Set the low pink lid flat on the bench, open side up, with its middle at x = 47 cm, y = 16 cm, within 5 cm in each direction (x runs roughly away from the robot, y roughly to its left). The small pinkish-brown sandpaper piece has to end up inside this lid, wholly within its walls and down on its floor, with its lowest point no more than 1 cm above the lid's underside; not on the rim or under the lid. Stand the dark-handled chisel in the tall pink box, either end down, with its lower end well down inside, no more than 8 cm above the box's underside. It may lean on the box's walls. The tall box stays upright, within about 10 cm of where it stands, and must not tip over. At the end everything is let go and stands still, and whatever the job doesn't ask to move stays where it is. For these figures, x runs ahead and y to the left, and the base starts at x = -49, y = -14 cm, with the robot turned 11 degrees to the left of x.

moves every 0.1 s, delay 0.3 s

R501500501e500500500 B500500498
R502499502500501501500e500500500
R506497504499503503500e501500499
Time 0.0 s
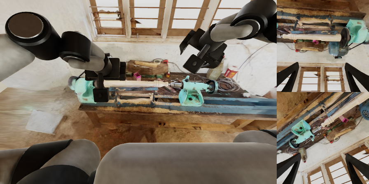C546 R553554344498585553420467550089e621532258 L473568334498583556400499498089e410542251

R510493507499504505500e501500499
R514489510500506506500e501500498
R517486512500508508500e502501498
R519485513499509509500e502501498
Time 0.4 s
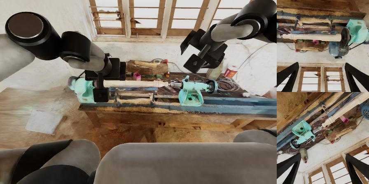C546 R556554345498585552422466553089e621532257 L473568334498583556400499498089e410542250

R523485514499510511500e502501497
R526485515499510512500e503501497
R528482515499511514500e503502497
R530479517500512515500e503502497
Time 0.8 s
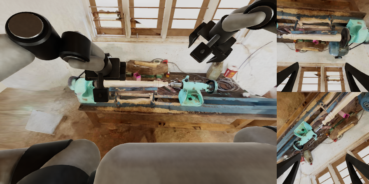C546 R563550350494586551433459562089e622533256 L473568334498583556400499498089e410542250

R532483516499512516500e503503498
R533485516499512517500e503505498
R534485516499513519500e503505499
R534489515498513520500e503505501
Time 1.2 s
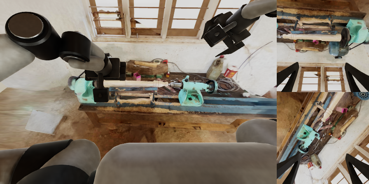C546 R575545356486586549453450573089e623534256 L473568334498583556400499498089e410542250

R534493515497512520500e503507502
R532494515497512520500e502507504
R528493515498511521500e501509506
R524492515499510521500e500508507
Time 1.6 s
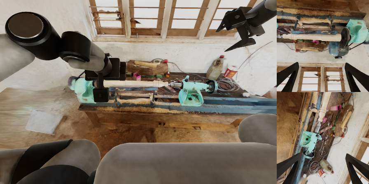C546 R589543362472583548481446582089e624536256 L473568334498583556400499498089e410542250

R520500515496509521500e499507508
R514510515494508522500e498507510
R508512515493507521500e497506512
R502513516493506520500e496505514
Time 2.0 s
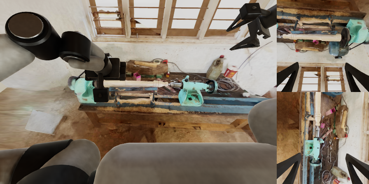C546 R598544367458577548505449586089e624539258 L473568334498583556400499498089e410542250

R494516516492505519500e495504516
R487519516491504518500e493502517
R480521515490502517500e492500519
R474522514489501515500e490499520
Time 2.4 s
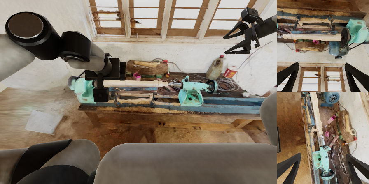C546 R600552373442569543525465590089e623541263 L473568334498583556400499498089e410542250

R469522513488500512500e489497521
R464522510488499510500e487494522
R461522507488498508500e486492521
R461523504487498505500e485490521
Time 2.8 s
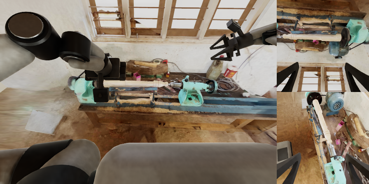C546 R589566378427561531533491594089e618541272 L473568334498583556400499498089e410542250

R462523501487498503500e484488521
R463522498487497500500e483486519
R467522495487497497500e482485518
R471521492488497495500e481483516
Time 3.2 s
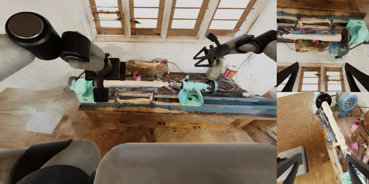C546 R575577378422560517529510595089e613539279 L473568334498583556400499498089e410542250

R476520490489498493500e481482514
R485520490490499491500e481481513
R492517490491499489500e480480511
R499514491492499487500e480480510
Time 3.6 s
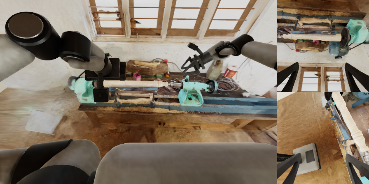C546 R561591373426568498525530592089e605532287 L473568334498583556400499498089e410542250

R504511492494499486500e480480508
R510508493495500486500e481480506
R516505495496501485500e482481504
R521501497497502484500e483482503
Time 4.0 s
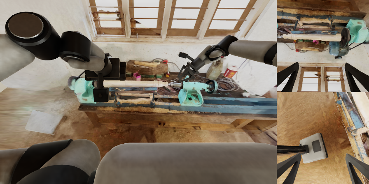C546 R560599367440579487529537589089e597525291 L473568334498583556400499498089e410542250

R523497499498502484500e483482502
R525494500499502485500e484483501
R526491501501502486500e485484500
R526489503501502486500e486485499
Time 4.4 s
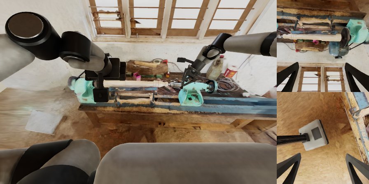C546 R568602364459589481537535586089e590518292 L473568334498583556400499498089e410542250

R526486504502503487500e488487499
R523486504502502489500e489489499
R522486504502502490500e491490499
R519487504502502491500e492493499
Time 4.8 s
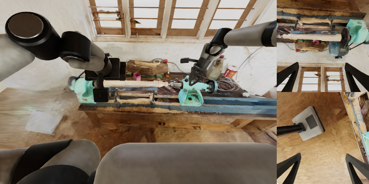C546 R578599363477596482545527585089e585512292 L473568334498583556400499498089e410542250

R514489504501502493500e493494499
R511492503501502495500e495496500
R507495502501502498500e498497499
R504497501e500499499
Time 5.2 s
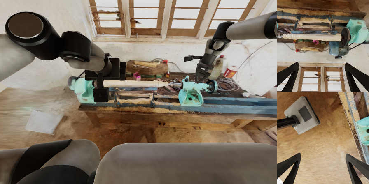C546 R585595364489598484549520585089e582509291 L473568334498583556400499498089e410542250

R502498501
R502499500
R502499500
R502499500
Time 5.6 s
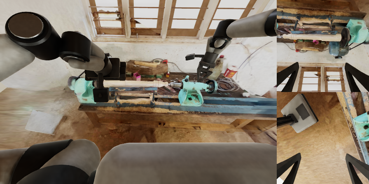C546 R587594365491598484550518584089e581508291 L473568334498583556400499498089e410542250

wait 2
L500500501e500500500
L498498502500498498500e500500500
L497495505500497496500e499500500
L495491509499495494500e499499500
L493487512500493492500e499499500
L490485514499491489500e498499500
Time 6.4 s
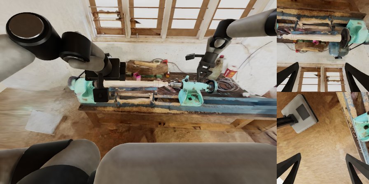C546 R586594365490598484551518584089e581508291 L472568334499584555400500497089e409541251

L490483515499491487500e498499500
L487476519500488485500e498499500
L486475520500488483500e498499500
L483475521500487482500e498499500
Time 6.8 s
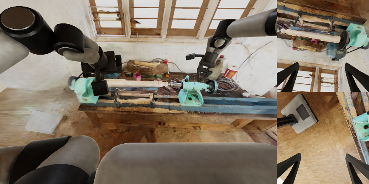C546 R587594365490598485551518584089e581508291 L469564339504585553402513486089e409541251

L480472523500486480500e497500501
L479469524500485478500e498499502
L477468525500485477500e498500503
L475468525500485476500e498500504
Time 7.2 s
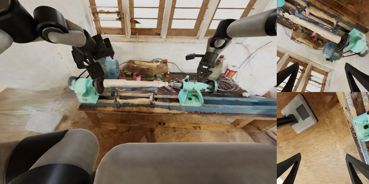C546 R587594365490598485551518584089e581508291 L462555347514583553412535468089e408541251

L473469525499484475500e498501505
L473467525500484474500e498502506
L474466525500485473500e499501507
L474469525499485473500e500500508
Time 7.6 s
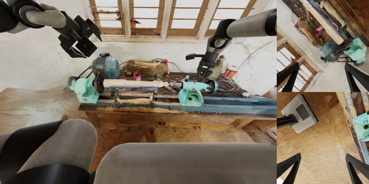C546 R587594365490598485551518584089e581508291 L452546357528578555437559449089e408540253

L474477525497486472500e501500510
L477480524496487472500e502499511
L479484525495487473500e502498513
L485488525493488474500e503496514
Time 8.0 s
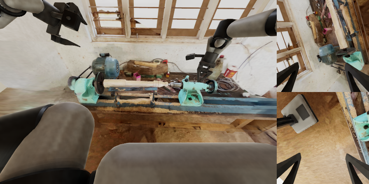C546 R587594365490598485551518584089e581508291 L442537367544567560475573436089e408540256

L490493524492489475500e504495515
L495497524491490476500e505494516
L501502523489491478500e507492517
L507507522488492480500e508491517
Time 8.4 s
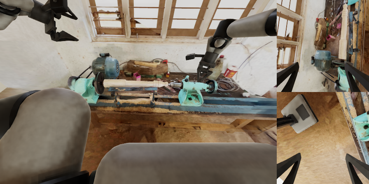C546 R587593365490598485551518584089e581508291 L435536377555556561514566426089e409539261

L514509520487493482500e509489517
L518511517486493485500e510486517
L521514514485494487500e511485517
L523516511484494490500e513483516
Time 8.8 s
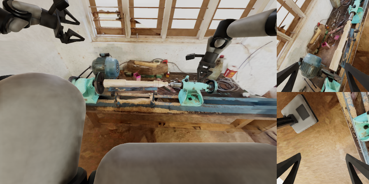C546 R587593365490598485551518584089e581508291 L437542385563551558540543419089e412536268

L524519508483494493500e514481516
L526519504483495496500e515480515
L523518500484495498500e516479513
L519517496485495501500e516478510
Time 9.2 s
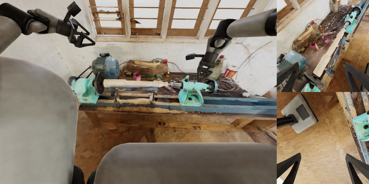C546 R587593365490598485551518584089e581508291 L445553389566555550552515416089e416530274

L513518493485494503500e516478509
L508516492485493505500e517478507
L503514490486493507500e517477506
L499511488488493509500e517477504
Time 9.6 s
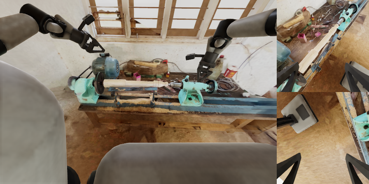C546 R587593365490598485551518584089e581508291 L453564387563567540558494419089e422522278

L493508487489493510500e516478502
L487504487490492511500e516479500
L483501487491491511500e516480499
L482499487493491511500e515481498
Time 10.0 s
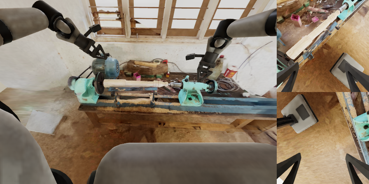C546 R587593365490598485551518584089e581508291 L452571381551581530567485427089e429513280

L480496487494492511500e514482497
L478493488495492511500e513484497
L478490490496492510500e512486497
L480489491497493509500e511488497
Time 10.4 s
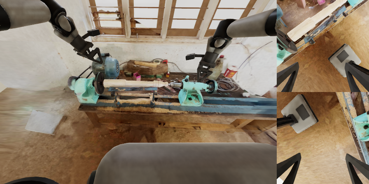C546 R587593365490598485551518584089e581508291 L444574374534591524577488437089e434506279

L482490491498494508500e509489497
L484490493498494507500e508491497
L486491495499495506500e506493498
L490493496499497505500e505495498
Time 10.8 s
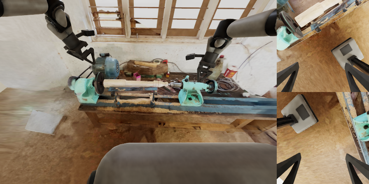C546 R587593365490598485551518584089e581508291 L436571370521595522583494445089e438502278

L494496497499498503500e503497499
L497498499e502499500
L499499500
hold
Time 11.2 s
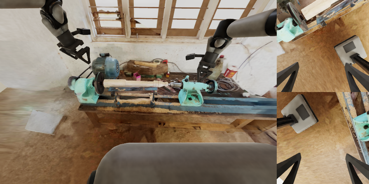C546 R587593365490598485551518584089e581508291 L432569368513597520586499450089e440499277

hold
hold
B505499500
B509498500
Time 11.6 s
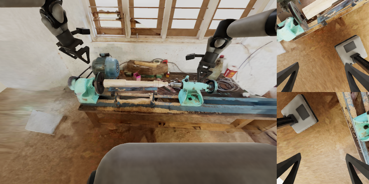C546 R587593365490598485551518584089e581508292 L431568368512597521587500450089e440499278

B514497500
B517496500
B519495499
B519495499
B519495499
B519495499
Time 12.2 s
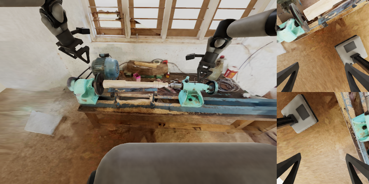C546 R585592367490598485552518584089e579507293 L430567371512597520586500449089e438498280

B519495499
B519495499
B519495499
B519495499
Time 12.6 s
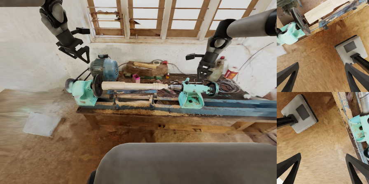C546 R589592364490598485552518583089e582506291 L434566369512597520586500449089e442497279

B518495499
B518494499
B518495499
B519495499
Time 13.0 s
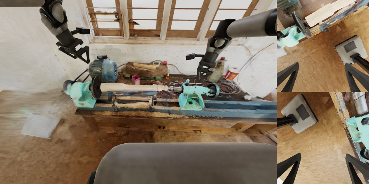C546 R588593368490598485552518584089e581507294 L432567372512597520586500449089e441498281

B519495499
B519495499
B519495499
B519495499
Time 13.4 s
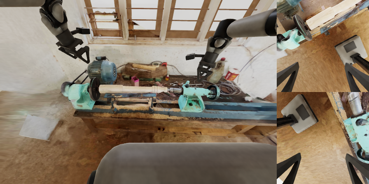C546 R586598370490598485551518584089e580513297 L430573374512597520586500450089e439503283

B519495499
B519495499
B518494499
B518494499
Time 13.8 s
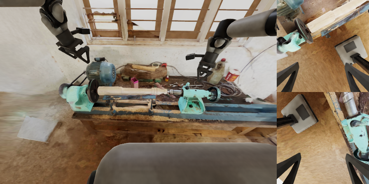C547 R586594365490598485551518584089e580508291 L431568368512597520586500450089e440499278

B518495499
B519495499
B519495499
B519495499
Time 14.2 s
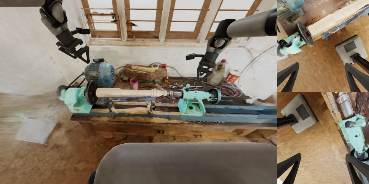C546 R588595363490598485553518583089e580510289 L433570370513597520585500448089e439500280

B519495499
B519495499
B519495500
B519495499
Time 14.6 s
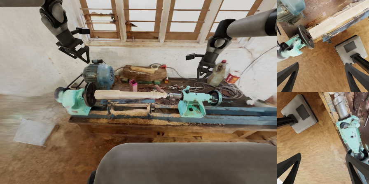C546 R585592362490598485551518584089e579506289 L429566366512597520586500450089e438497275

B519495499
B518495499
B518495499
B518495499
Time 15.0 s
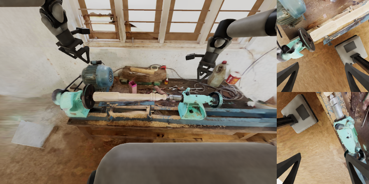C546 R586591367490598485552518584089e580506294 L431566371512597520586500449089e439497281

B519495499
B519495499
B519495499
B519495499
